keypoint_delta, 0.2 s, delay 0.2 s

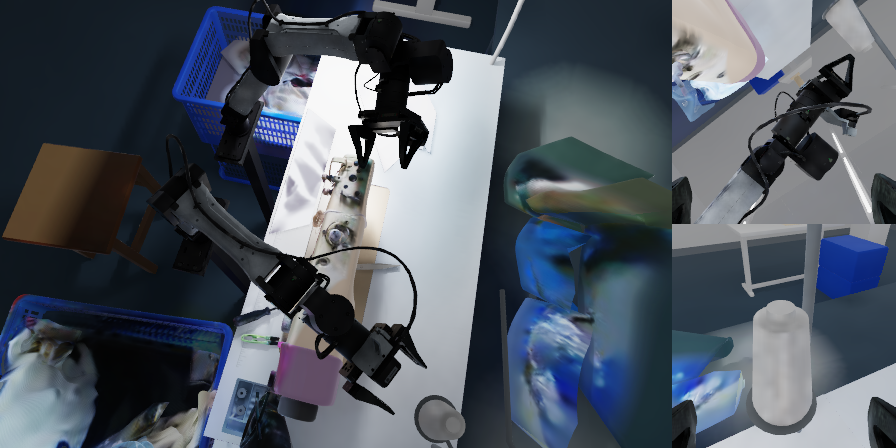R 108 738 4, 76 23 -61, -63 0 -78, 85. L 86 706 388, -14 34 -93, 75 -58 -32, 91. Camera 1064, 0 94 35, 100 0 0

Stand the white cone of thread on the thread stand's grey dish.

R499497501502498502497499495 L500500500504498499497503501
